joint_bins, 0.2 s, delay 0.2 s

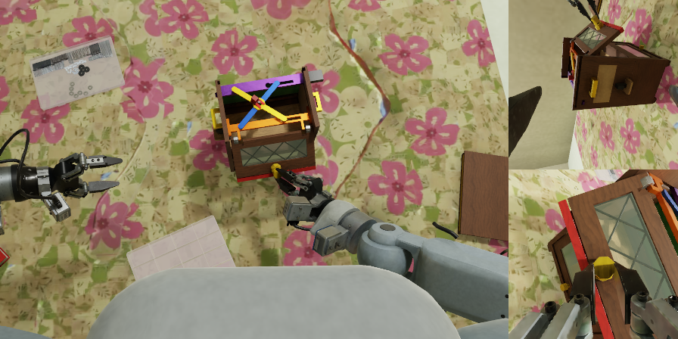R joints -52 34 -43 108 -12 -12 13, 349 -52 201, 63 58 -52, 72 -18 68, 17. L joints 15 -13 69 -79 67 -43 -55, 335 263 294, 18 -93 -33, -20 30 -93, 101. Camera 97 6 1200, 26 0 -97, -2 -100 0

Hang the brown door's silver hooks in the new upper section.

125 133 125 116 116 137 143 0 128 128 128 128 128 128 128 255
